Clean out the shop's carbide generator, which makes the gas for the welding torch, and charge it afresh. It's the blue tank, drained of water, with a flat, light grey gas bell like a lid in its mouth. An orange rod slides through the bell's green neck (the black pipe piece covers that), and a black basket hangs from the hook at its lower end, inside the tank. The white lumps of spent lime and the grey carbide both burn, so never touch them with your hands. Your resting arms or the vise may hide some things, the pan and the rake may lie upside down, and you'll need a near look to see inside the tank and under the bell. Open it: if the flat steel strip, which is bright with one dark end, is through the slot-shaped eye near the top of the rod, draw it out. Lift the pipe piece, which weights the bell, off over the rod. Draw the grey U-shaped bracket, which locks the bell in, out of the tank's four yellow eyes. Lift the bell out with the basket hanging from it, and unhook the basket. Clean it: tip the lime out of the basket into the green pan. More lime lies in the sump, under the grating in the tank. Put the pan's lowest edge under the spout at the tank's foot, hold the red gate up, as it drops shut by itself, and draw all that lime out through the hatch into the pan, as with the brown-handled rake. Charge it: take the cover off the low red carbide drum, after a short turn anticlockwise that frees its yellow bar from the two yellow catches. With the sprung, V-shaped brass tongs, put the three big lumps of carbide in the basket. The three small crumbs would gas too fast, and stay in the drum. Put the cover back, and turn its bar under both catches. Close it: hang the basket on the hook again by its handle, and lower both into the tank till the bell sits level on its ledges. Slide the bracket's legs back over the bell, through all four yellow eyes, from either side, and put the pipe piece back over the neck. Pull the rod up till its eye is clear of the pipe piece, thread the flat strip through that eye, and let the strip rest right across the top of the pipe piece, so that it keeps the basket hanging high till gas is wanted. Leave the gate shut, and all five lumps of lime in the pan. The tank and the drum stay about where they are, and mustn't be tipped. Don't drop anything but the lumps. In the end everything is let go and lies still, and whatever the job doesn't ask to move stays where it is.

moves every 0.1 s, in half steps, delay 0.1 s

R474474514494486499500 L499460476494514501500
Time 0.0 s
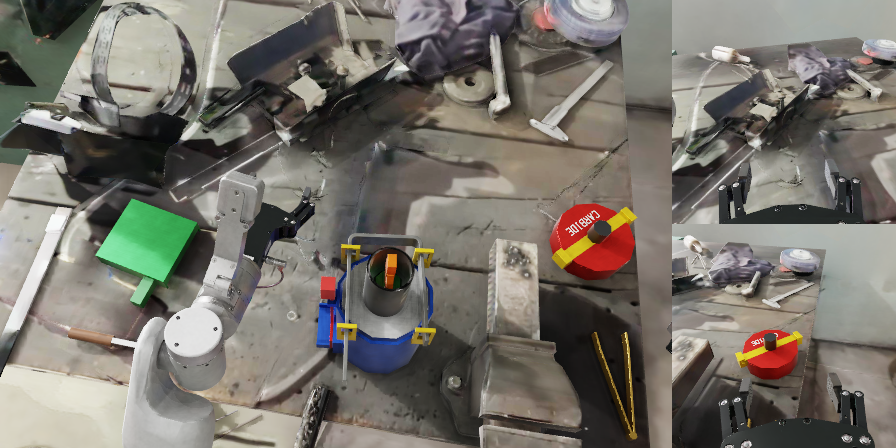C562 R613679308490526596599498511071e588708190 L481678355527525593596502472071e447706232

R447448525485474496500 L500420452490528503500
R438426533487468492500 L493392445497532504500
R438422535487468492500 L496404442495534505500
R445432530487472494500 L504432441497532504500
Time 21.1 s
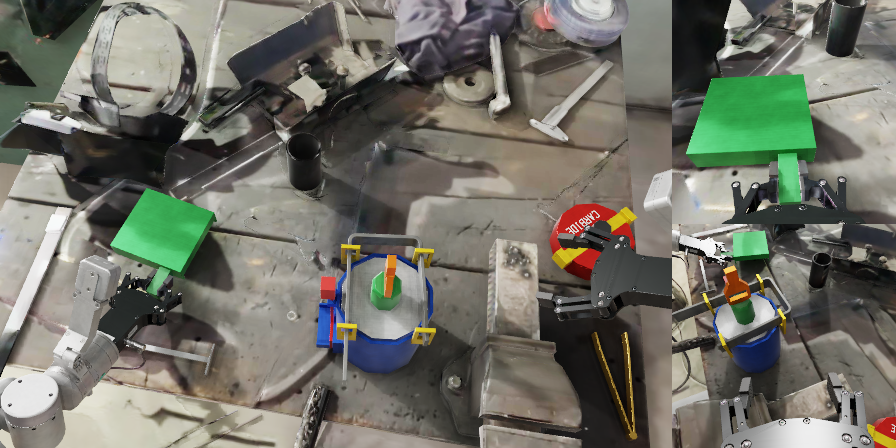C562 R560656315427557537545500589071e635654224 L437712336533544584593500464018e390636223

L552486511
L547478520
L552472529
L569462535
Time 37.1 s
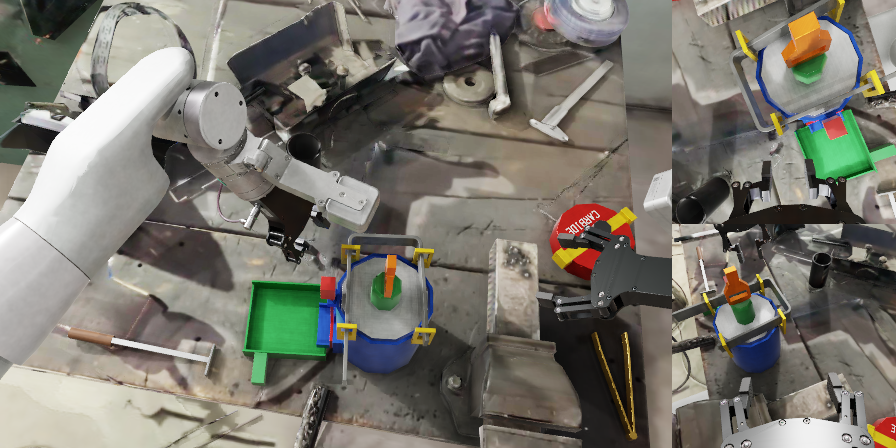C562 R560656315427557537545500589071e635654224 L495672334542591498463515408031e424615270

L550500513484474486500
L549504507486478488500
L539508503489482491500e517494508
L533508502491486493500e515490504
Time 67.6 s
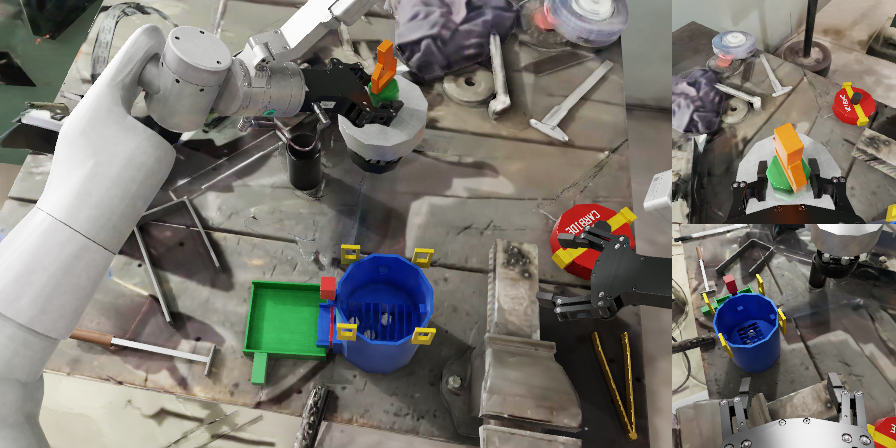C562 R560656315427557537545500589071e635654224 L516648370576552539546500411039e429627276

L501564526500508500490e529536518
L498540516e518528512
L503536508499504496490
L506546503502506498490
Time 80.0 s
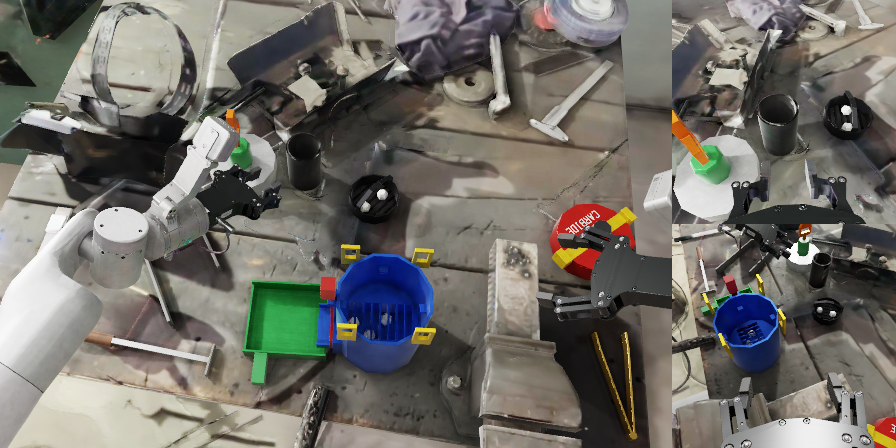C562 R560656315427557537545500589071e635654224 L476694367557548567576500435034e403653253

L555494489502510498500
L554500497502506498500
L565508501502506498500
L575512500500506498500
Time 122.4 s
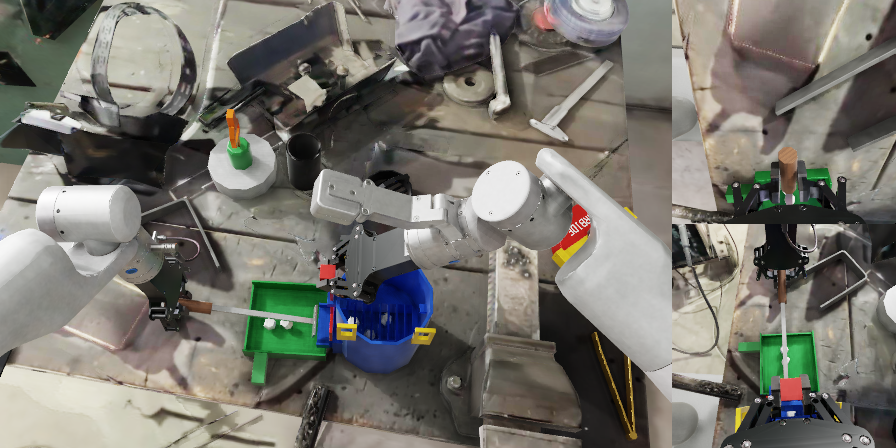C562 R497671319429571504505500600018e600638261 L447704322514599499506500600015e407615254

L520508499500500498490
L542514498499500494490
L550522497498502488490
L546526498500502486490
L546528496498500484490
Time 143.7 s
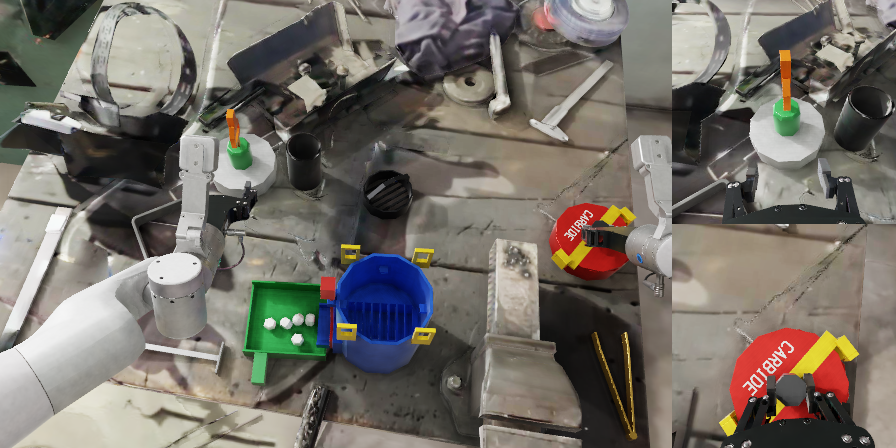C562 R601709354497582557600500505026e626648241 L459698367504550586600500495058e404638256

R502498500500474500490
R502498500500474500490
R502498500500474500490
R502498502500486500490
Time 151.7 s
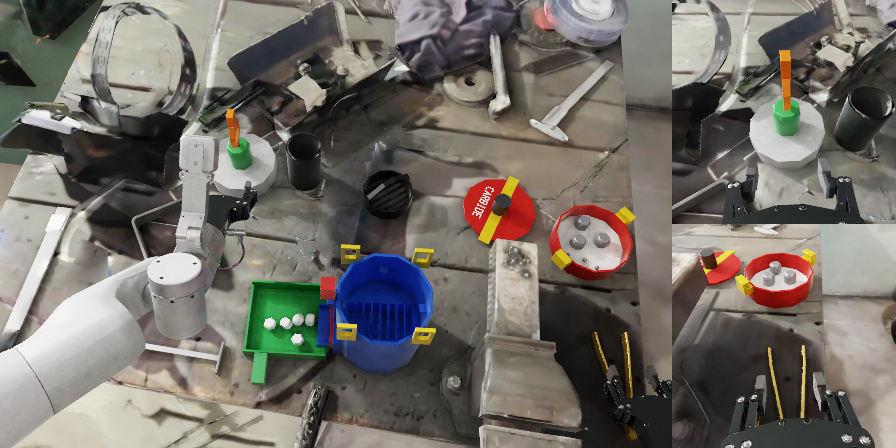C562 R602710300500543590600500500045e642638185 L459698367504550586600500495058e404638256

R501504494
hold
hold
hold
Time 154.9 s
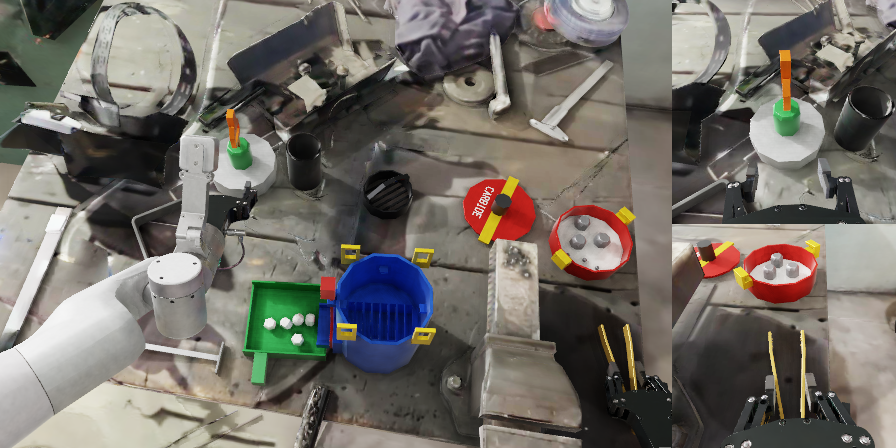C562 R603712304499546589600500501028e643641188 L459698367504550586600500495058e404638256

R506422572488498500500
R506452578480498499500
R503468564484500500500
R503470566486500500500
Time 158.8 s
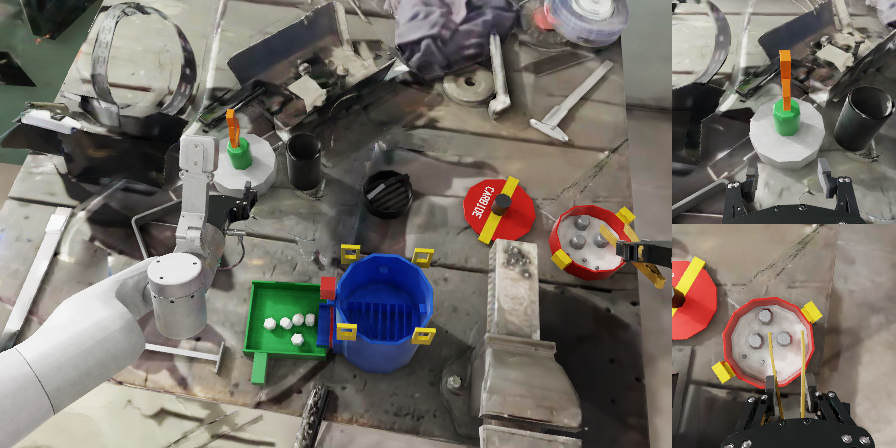C562 R608699343498586551600500505028e632645232 L459698367504550586600500495058e404638256

R501526504496492501500
R501520504e497482506
R498520502498498500500e499478506
R504506501
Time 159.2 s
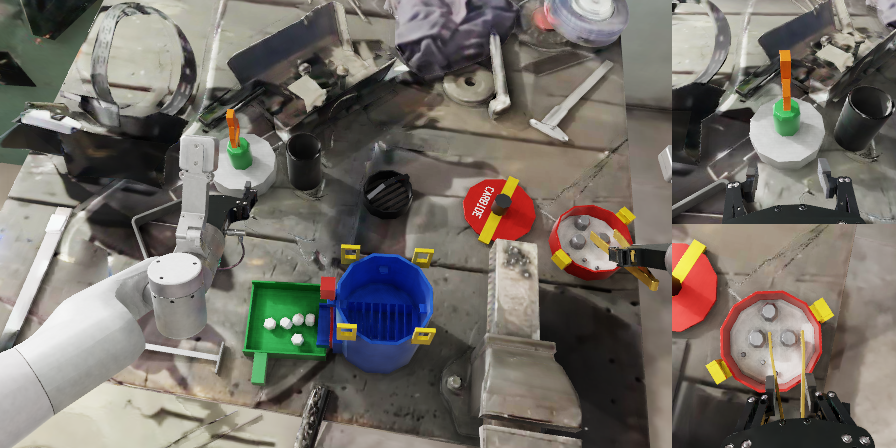C562 R607705343494587548599501511028e631644234 L459698367504550586600500495058e404638256

R503504506
R499512504
R498516502
R498518500e497486504
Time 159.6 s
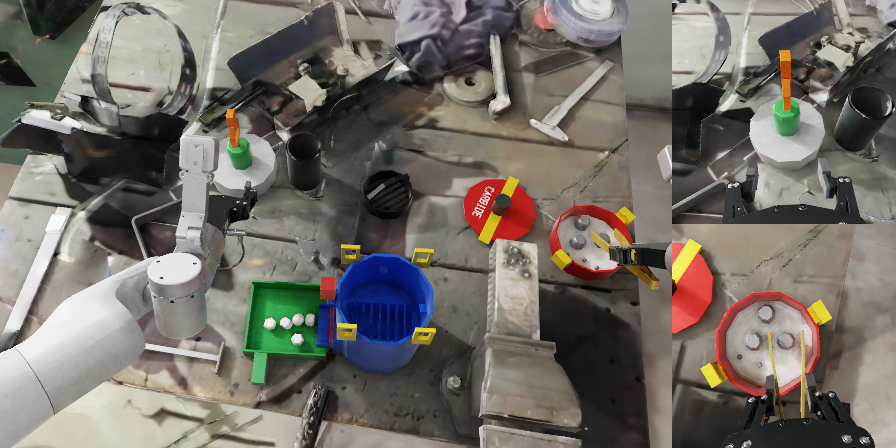C562 R608706344495587549599500511028e631643235 L459698367504550586600500495058e404638256

R500512500e499484504
hold
R500496502500500500490
hold
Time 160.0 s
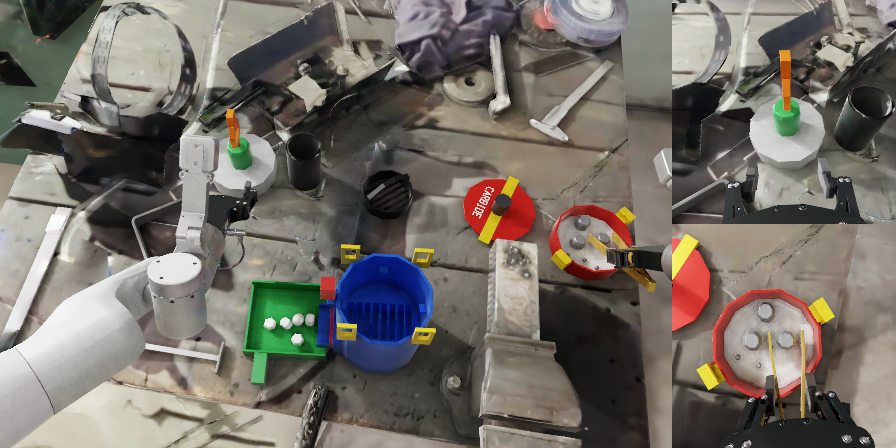C562 R608707344495587548599500511028e630641235 L459698367504550586600500495058e404638256

R498502500500500498482
R498502500500500498485
R498502498500500500488
R498502498500500500488
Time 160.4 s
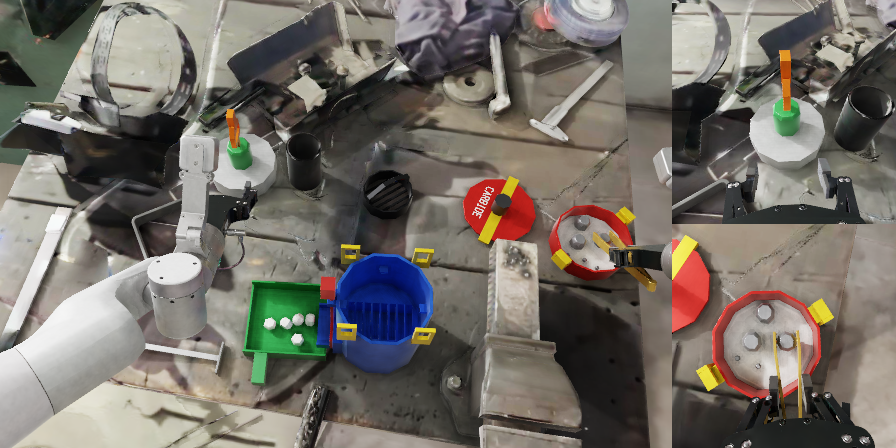C562 R608707344495587548599500511022e630641236 L459698367504550586600500495058e404638256

R500502498498500500488
hold
hold
hold
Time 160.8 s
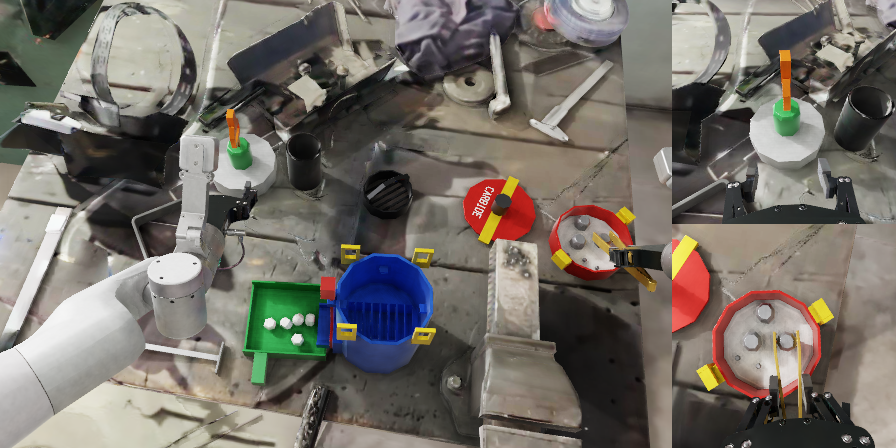C562 R608707344495588548599500510022e630641236 L459698367504550586600500495058e404638256

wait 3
R498462500
R498424500
R476408519506494499490
R451418529508490501490
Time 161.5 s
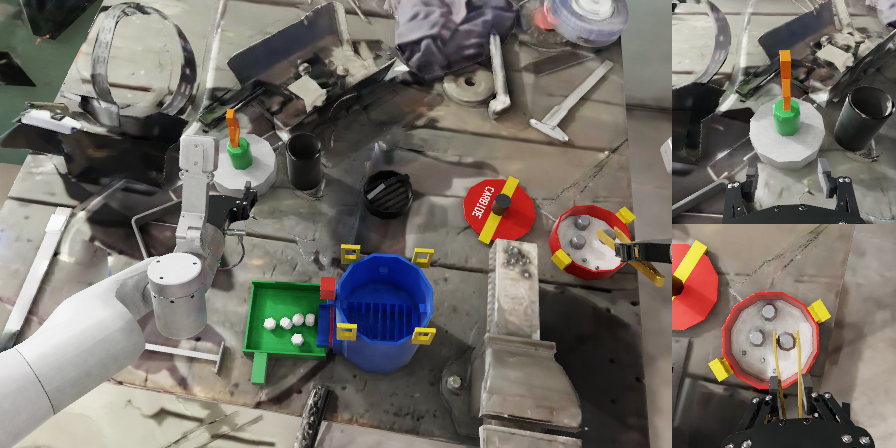C562 R607699344494588547599500511022e630638236 L459698367504550586600500495058e404638256

R434454533508486501490
R432480533508486501490e476476530
R430496532506486501490e474478530
R459494522504490499490
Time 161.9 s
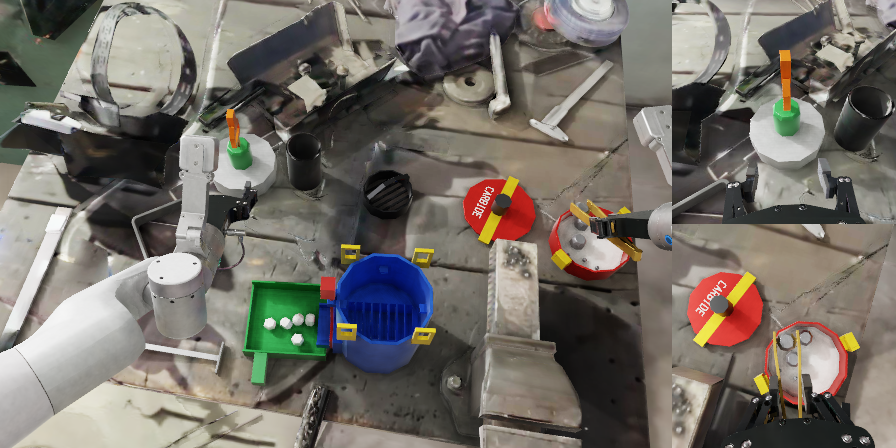C562 R594692350489586550598501521022e626635241 L459698367504550586600500495058e404638256

R457494524504490499490
R447498527506488499490
R427496530506484501490
R454500520504490501490
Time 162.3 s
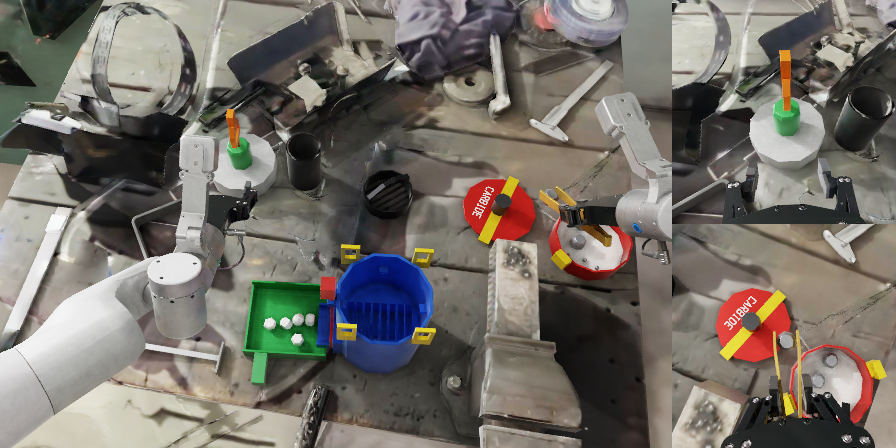C562 R583691355484584551596500529022e622633246 L459698367504550586600500495058e404638256

R454502518504492501490e478486519
R444504520504488501490e473486522
R428500522506484499490
R454498516504490499490
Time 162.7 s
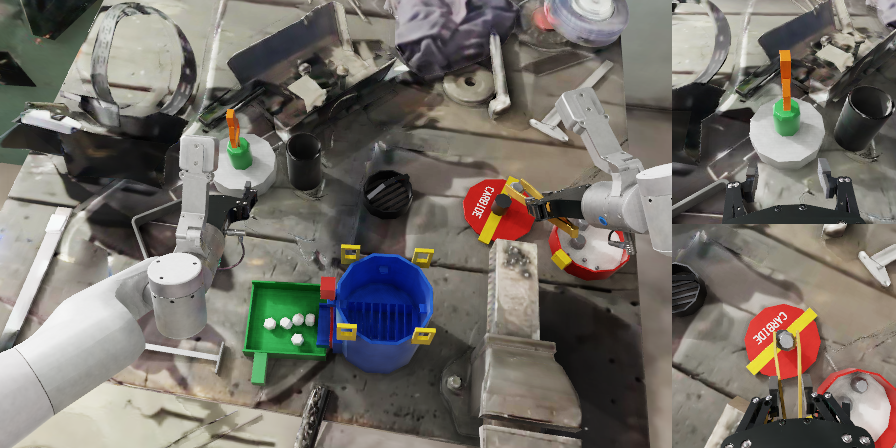C562 R572692358479583552593501537022e617632250 L459698367504550586600500495058e404638256

R451504509502490500490
R441508510502488500490
R423512510504484501490
R451508509502490502490
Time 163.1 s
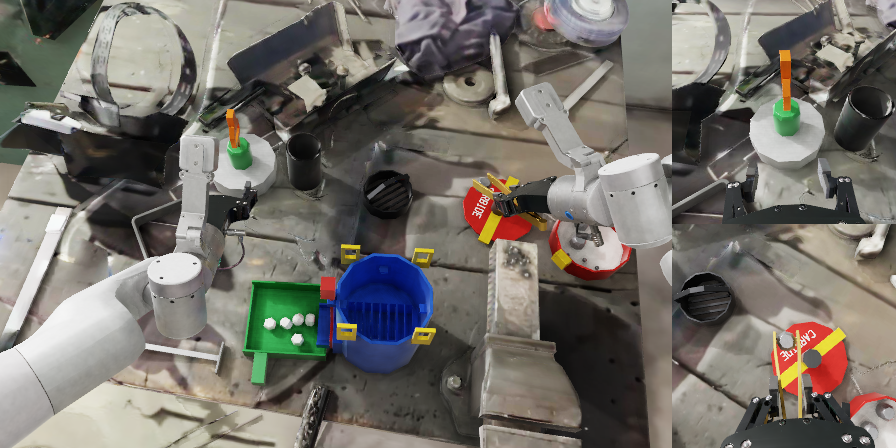C562 R560692360474582551589500545022e612632254 L459698367504550586600500495058e404638256

R454510504502490502490
R442512506502486500490
R430514501502484500490
R450510503502490500490
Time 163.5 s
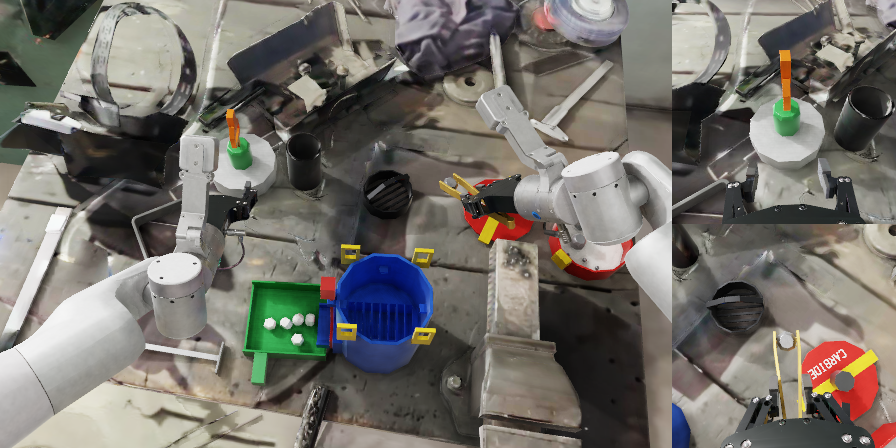C562 R549695361469581550585500553022e606632258 L459698367504550586600500495058e404638256

R462508503502492502490
R464508503502492502490
R464508501502492500490
R470506502500494500490
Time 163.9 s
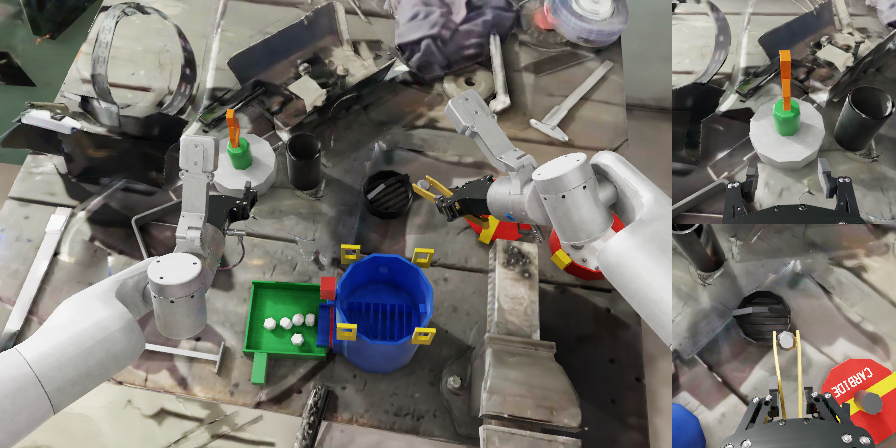C562 R541696361465580548581500558022e602633260 L459698367504550586600500495058e404638256

R478504503500494500490
R482504504
R486502502502496500490
R486502502
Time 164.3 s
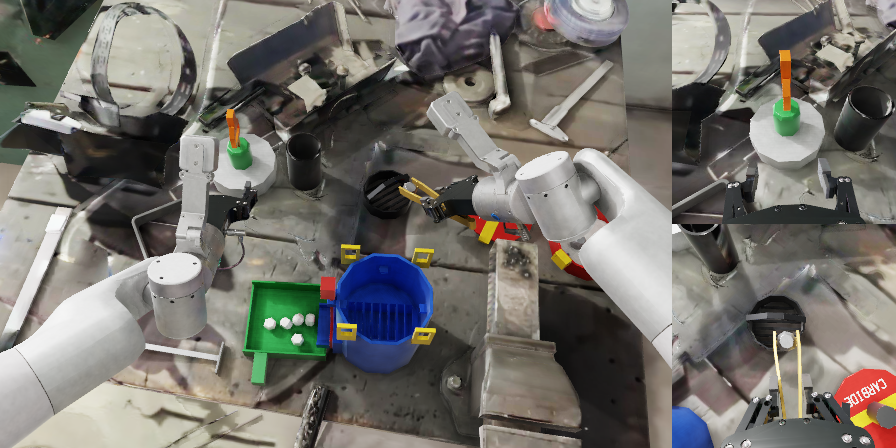C562 R536697361464581547579500561022e599633261 L459698367504550586600500495058e404638256

R488504502
R484502502502498500490
R488500504
R494500503
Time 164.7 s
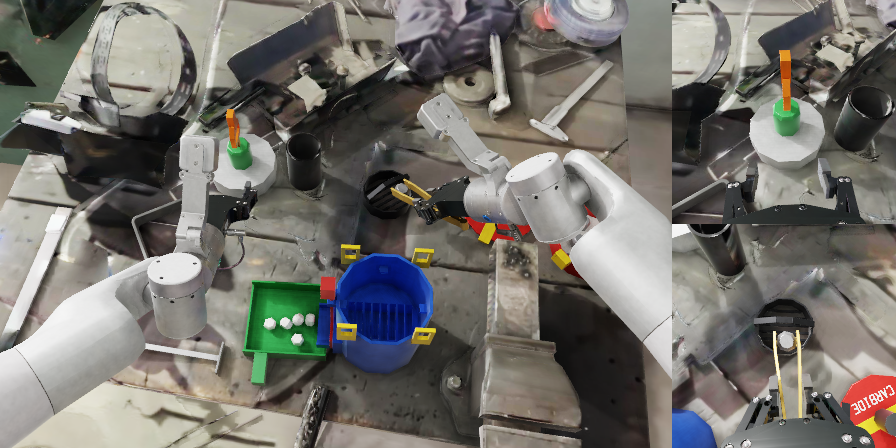C562 R533698361463580547578500562022e598634262 L459698367504550586600500495058e404638256

hold
hold
hold
hold
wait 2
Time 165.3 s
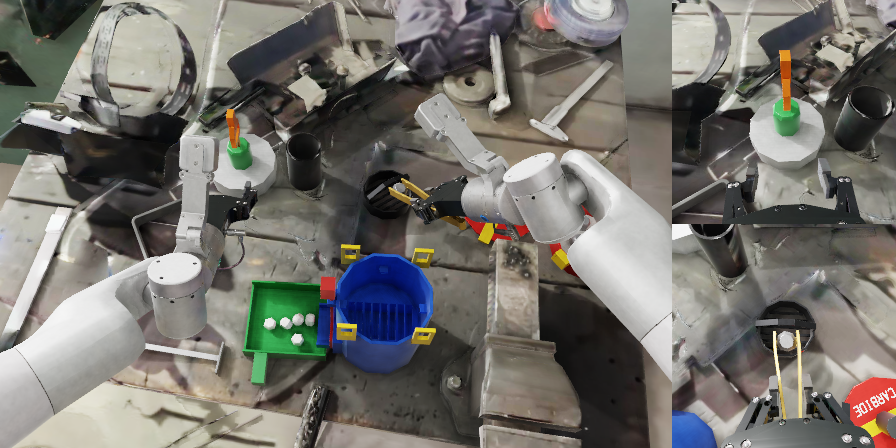C562 R533698362463580547578500563022e597634262 L459698367504550586600500495058e404638256

R498518502
R498536500
R494544501
R493538505
R495522505
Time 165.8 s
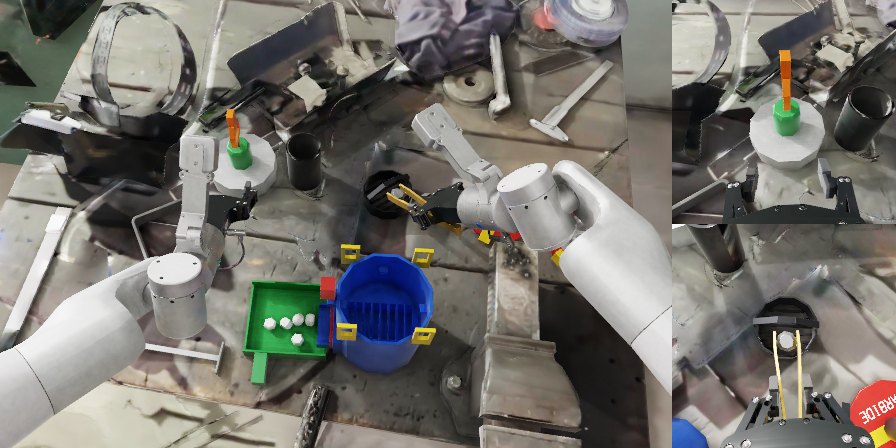C562 R532704362463580547578499562022e596637263 L459698367504550586600500495058e404638256

R493514507
R492510513
R489510512
R493506507
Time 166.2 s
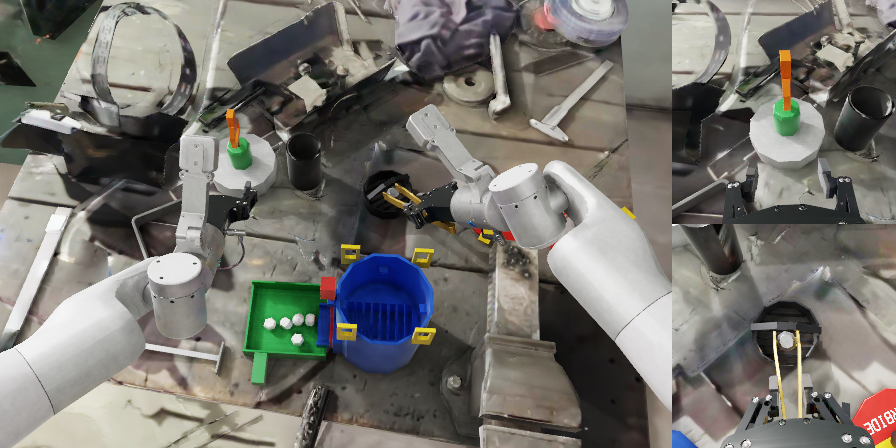C562 R531706364463580547578499562022e593638264 L459698367504550586600500495058e404638256

R495504507
R493504509
R491506509
R491508509
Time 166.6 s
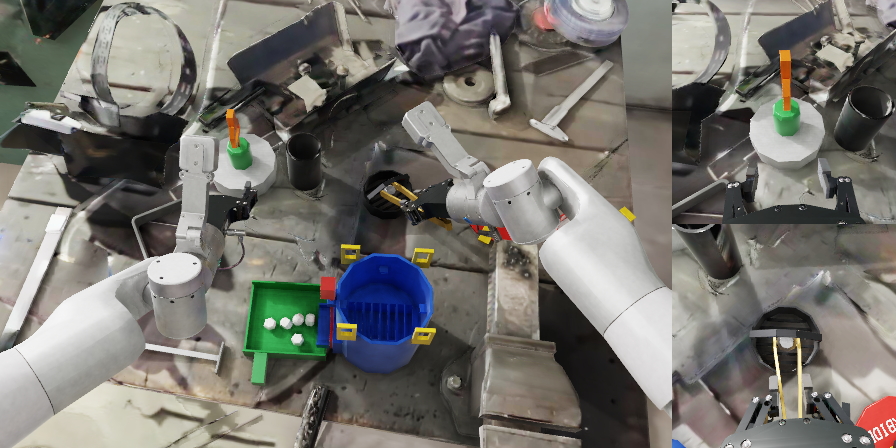C562 R530707366463580547578499562022e590639265 L459698367504550586600500495058e404638256

R495506507
R496504503500500500514
R498502500500500500506
hold
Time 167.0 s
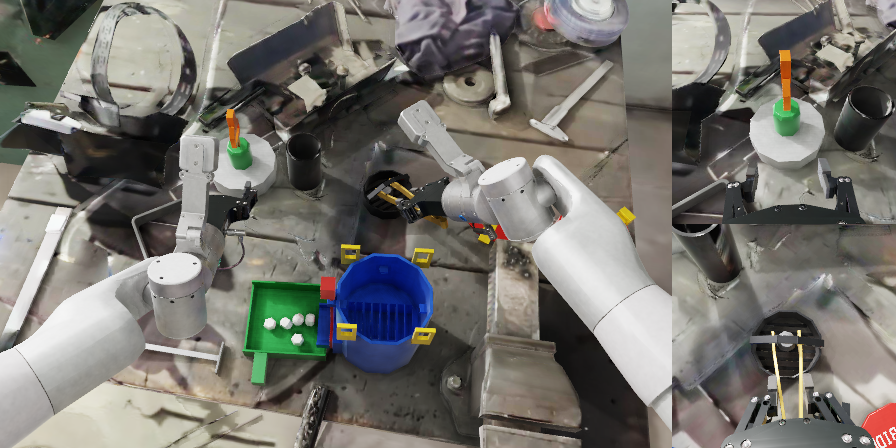C562 R529708367463580547578499562028e588639265 L459698367504550586600500495058e404638256

R500500500500500500495
R502500500500500500495
hold
R500500500500500500506
R500500500
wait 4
R514490482
R525480462
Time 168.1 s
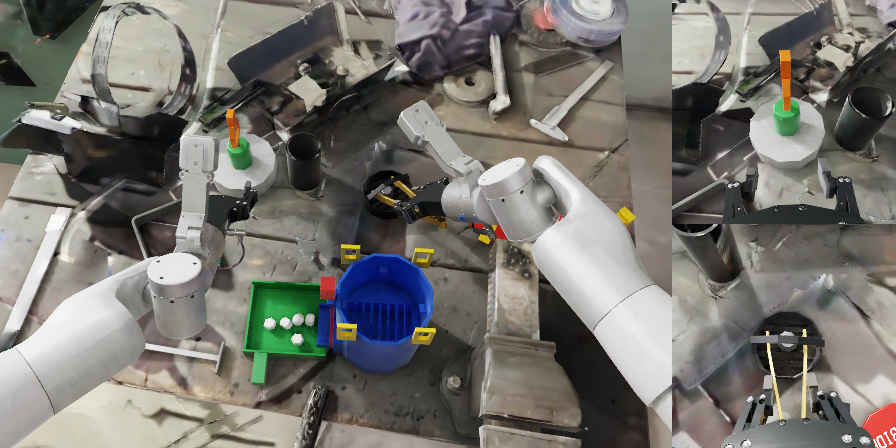C562 R529708366463580547578499563031e589639265 L459698367504550586600500495058e404638256

R538444469
R542416482498504500500
R556432496500510500500
R569464503500514500500
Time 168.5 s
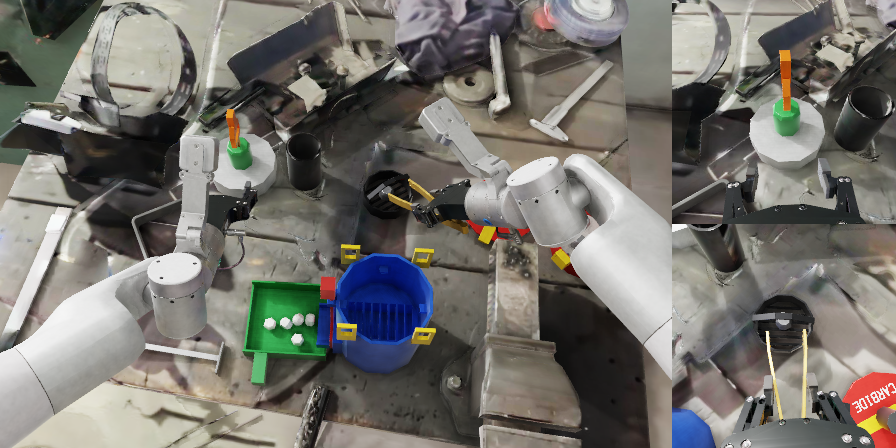C562 R536697361464580547579500561031e599634261 L459698367504550586600500495058e404638256

R579488499498516498500
R548490500500510498500e524504487
R546492498500508500500e524506487
R558494494498512500500
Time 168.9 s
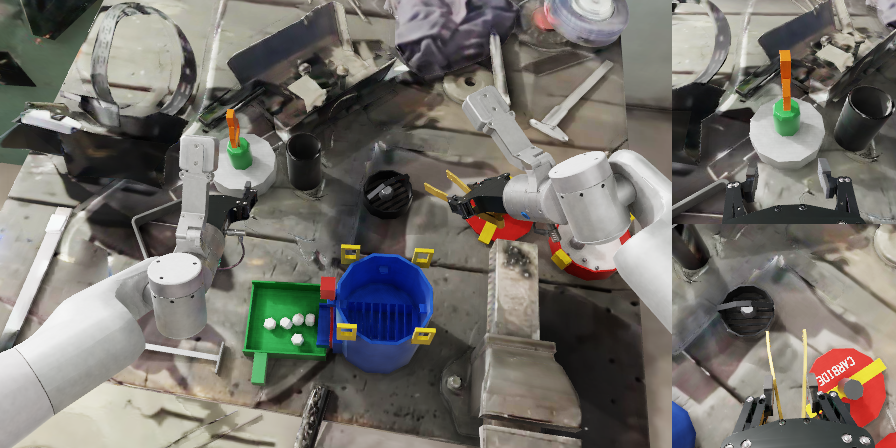C562 R548694361469581550584499554031e606633258 L459698367504550586600500495058e404638256

R580494495496516499500
R548494496498508500500
R545496492498510500490
R558498484498512500490
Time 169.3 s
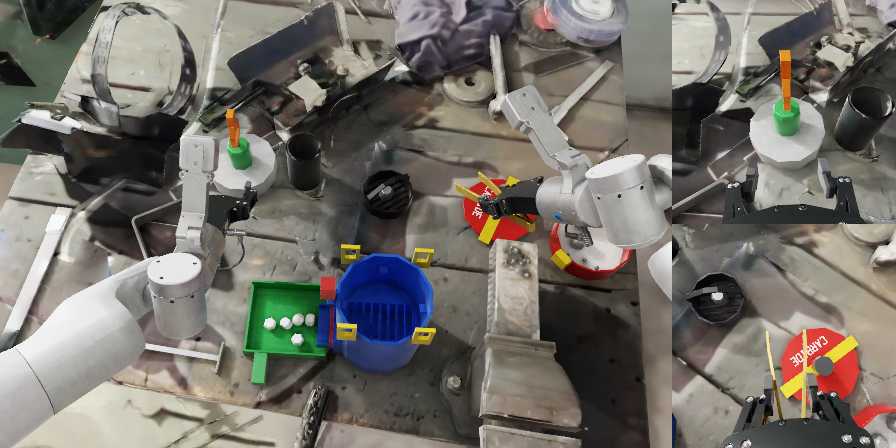C562 R559693360473582551588500547030e612633254 L459698367504550586600500495058e404638256

R576500482498514498495
R549500487498510498500
R542502482498510500500
R553502475498512500500
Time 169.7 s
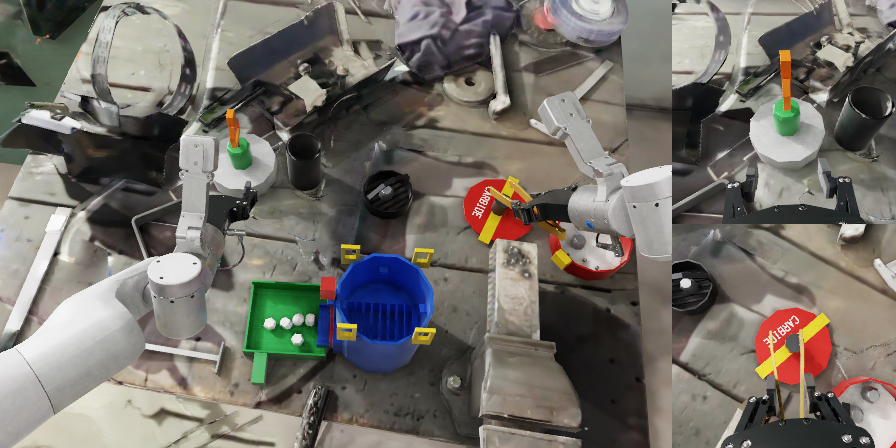C562 R570693357478582552592500540026e617633250 L459698367504550586600500495058e404638256

R575508470496514499500
R544504480498508500500
R541506476498508500500
R550508469498512500500e530490466
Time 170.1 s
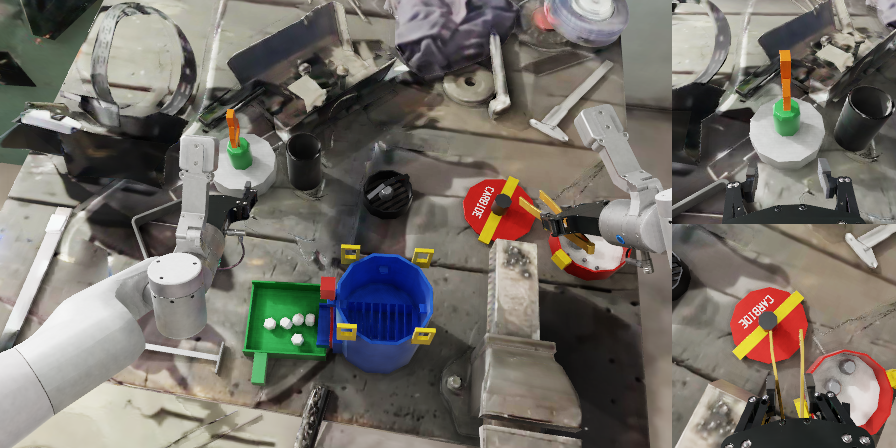C562 R580694352482583552594500533027e623633244 L459698367504550586600500495058e404638256

R564510467498514498500e531488461
R545502478500508498500
R534500483500506500500
R532502482498508500500
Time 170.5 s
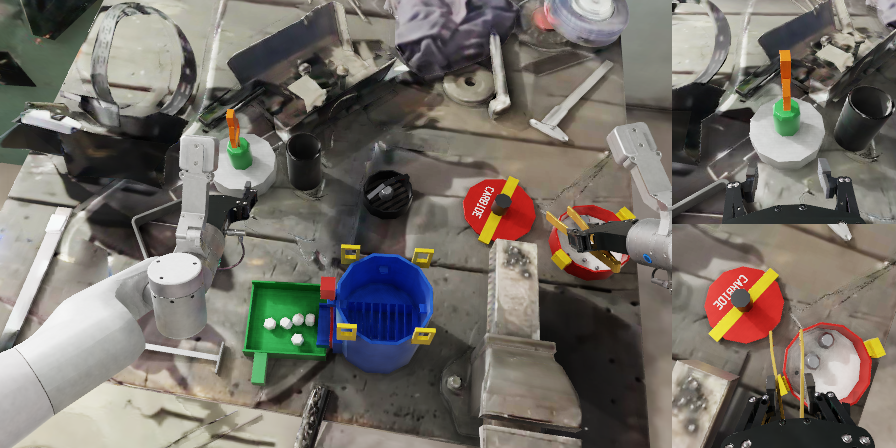C562 R590696347486584552596500527027e628632238 L459698367504550586600500495058e404638256

R532504482498508500500
R524504485
R520504487498504500500
R517502490
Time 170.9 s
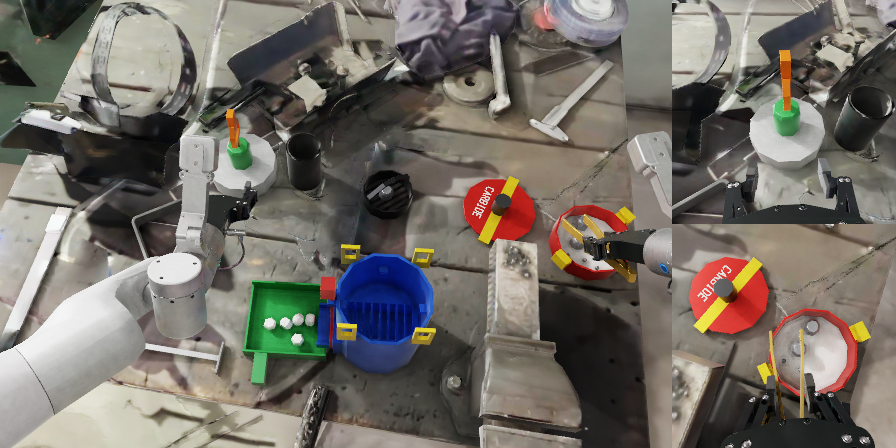C562 R595696344488584552597500522027e631632235 L459698367504550586600500495058e404638256

R515502492500504498500e503486492
R513502492e503484494
R513496494500502500500
R513496494
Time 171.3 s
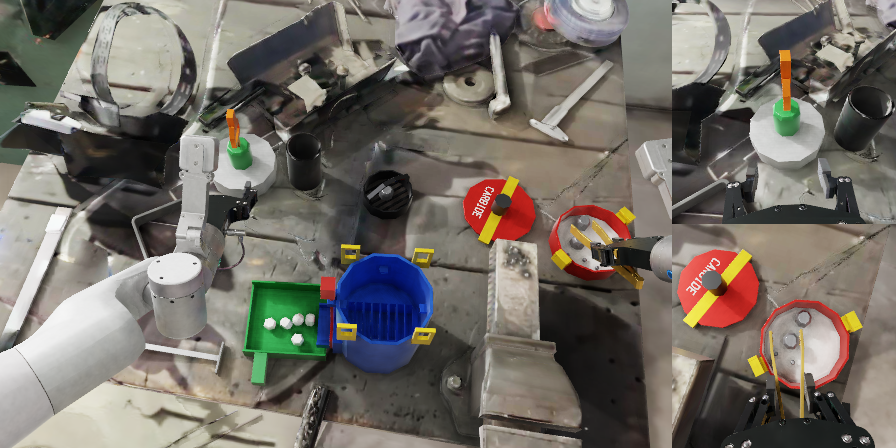C562 R598697342490585552598499520027e632631233 L459698367504550586600500495058e404638256

R509500495
R506502497
hold
hold
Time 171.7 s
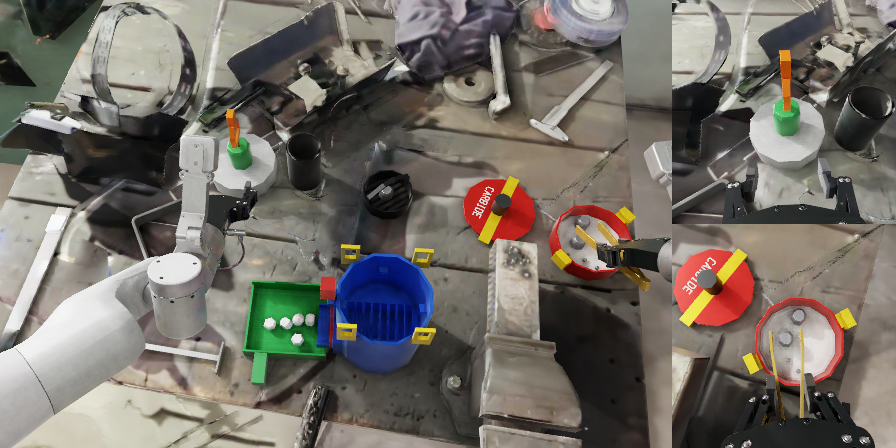C562 R599697342490585552598500520027e632631232 L459698367504550586600500495058e404638256

hold
R500518500498502498500
R500532502496502499500
R499536504
R499528504
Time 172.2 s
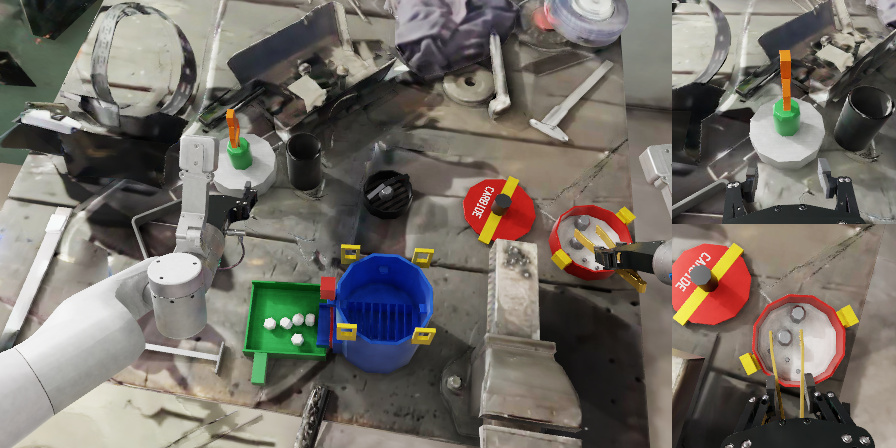C562 R600701342491585551598500519027e632632233 L459698367504550586600500495058e404638256

R497524504
R496520503498500498500
R498512502
R498510502
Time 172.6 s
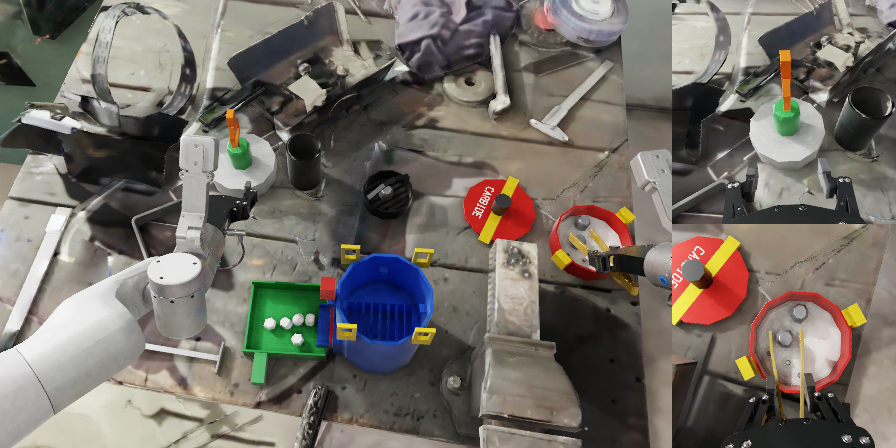C562 R599705343491586550598499519027e631633235 L459698367504550586600500495058e404638256

R498514502
R498516502
R498516502
R498510502
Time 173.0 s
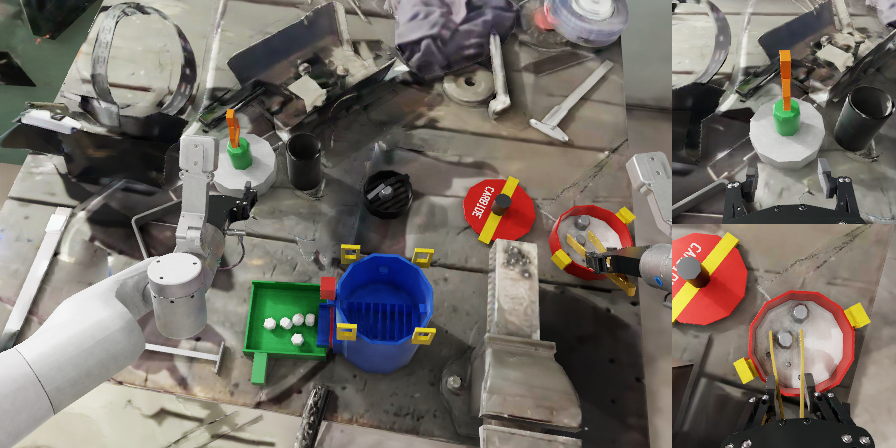C562 R599707343491586550598499519027e630634236 L459698367504550586600500495058e404638256

R498506502
hold
R498500500500500500482
R498500500500500502482
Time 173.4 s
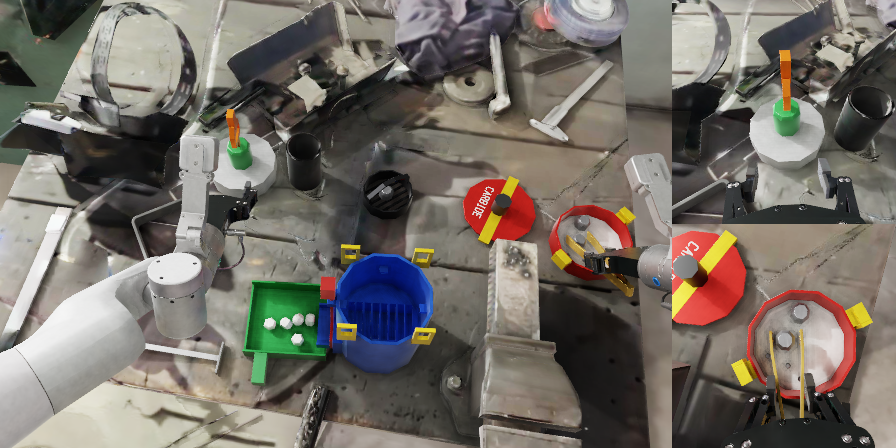C562 R599708343491586550598499519025e630634236 L459698367504550586600500495058e404638256

R498500500500500502487
R500500500500500500488
R500500500500500500488
R500500500500500500488
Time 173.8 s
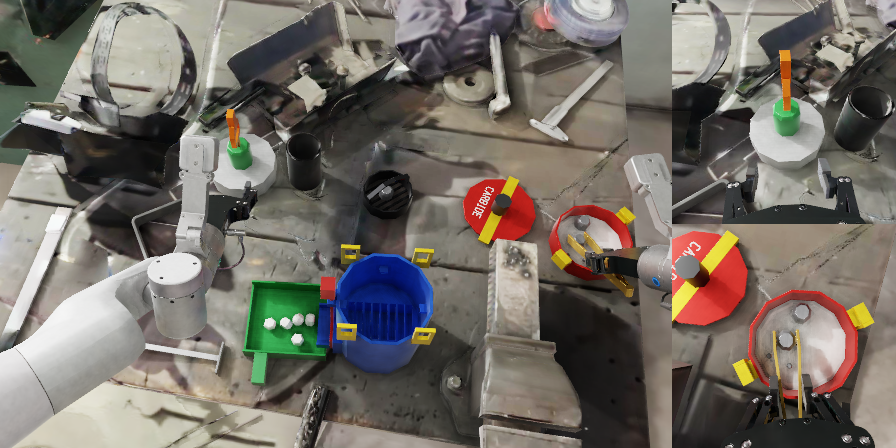C562 R599708343491586550598499519021e630634236 L459698367504550586600500495058e404638256

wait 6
R500464500
R500428500
R480408517504496501490
R461416525504492501490
R442450532504488501490
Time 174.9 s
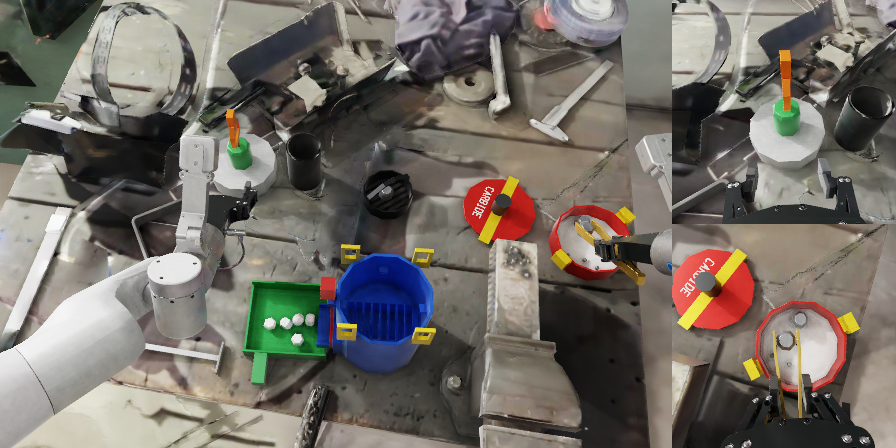C562 R597696344490586550598500520021e629630237 L459698367504550586600500495058e404638256

R432476535504486499490
R434494533502488500490
R432496533502486502490
R430498534502486502490
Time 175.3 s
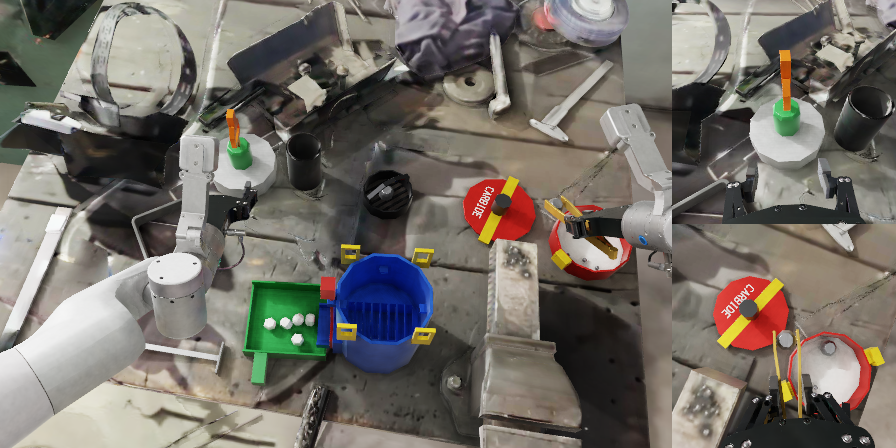C562 R585691351485585551596499529021e623628243 L459698367504550586600500495058e404638256

R432498531502488502490
R429500528504486501490
R427502526504484501490
R426504522502486502490
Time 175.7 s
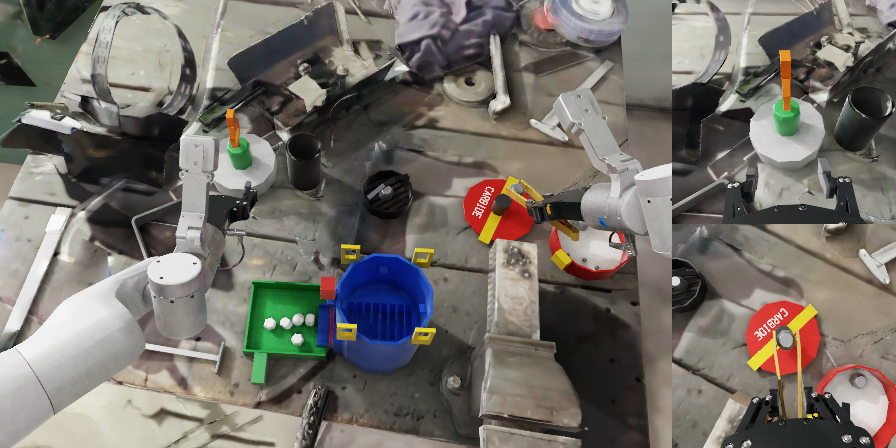C562 R572691357480584551593499538021e616628250 L459698367504550586600500495058e404638256

R428506518502486500490
R425510514502484500490
R425510512502484502490
R426514508502486502490
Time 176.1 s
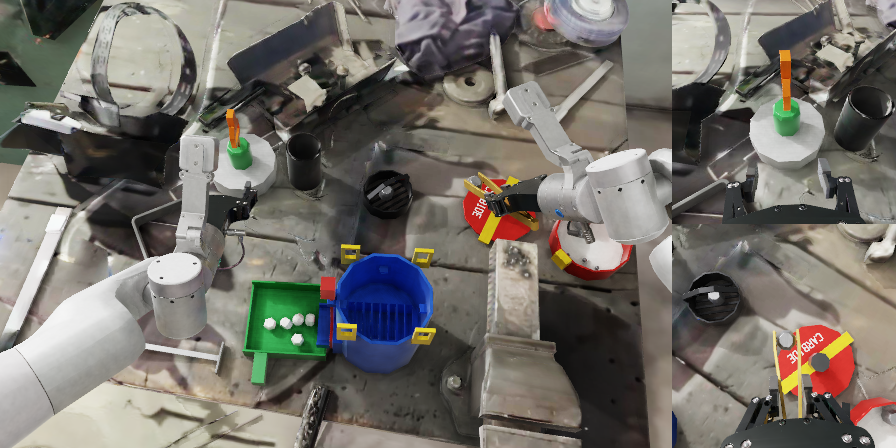C562 R558692360474583550588499547021e609629256 L459698367504550586600500495058e404638256

R428516506502486502490
R432516501500486502490
R456510502500490500490
R464508501500492500490
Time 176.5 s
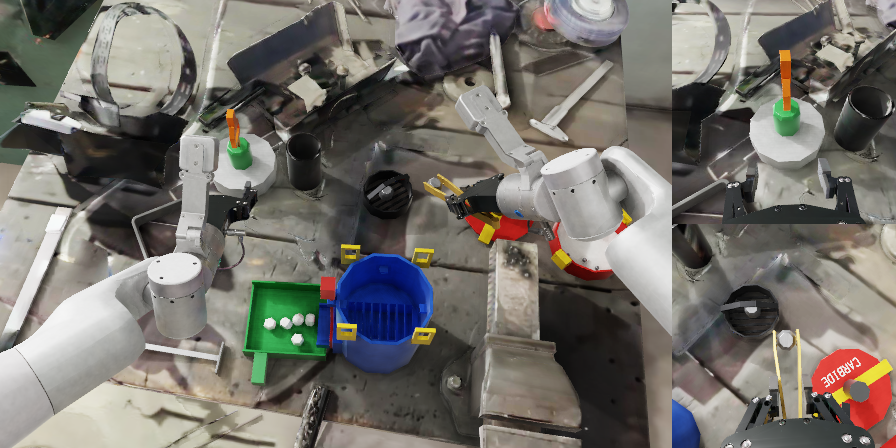C562 R545695361469582548583500555021e602630260 L459698367504550586600500495058e404638256

R466506503500494500490
R464508501500494500490
R470506500502494502490
R476506499502494502490
